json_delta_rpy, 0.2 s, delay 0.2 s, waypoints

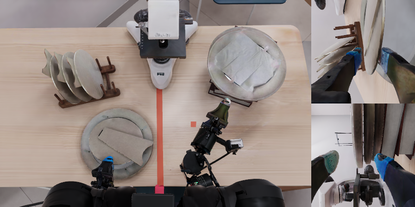R 300 -194 164, 86 -52 1, 1 0 -100, 51. L 156 150 79, 90 -20 -40, -39 7 -92, 23. Camera 7 3 998, 34 1 -94, -2 -100 -1

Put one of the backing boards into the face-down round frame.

{"right": {"rotation": {"roll": -0.9, "pitch": 0.0, "yaw": 0.2}}, "left": {"position": {"x": 2.9, "y": 0.1, "z": -2.3}, "rotation": {"roll": 0.6, "pitch": 3.0, "yaw": 0.0}, "grip": 0.50}}
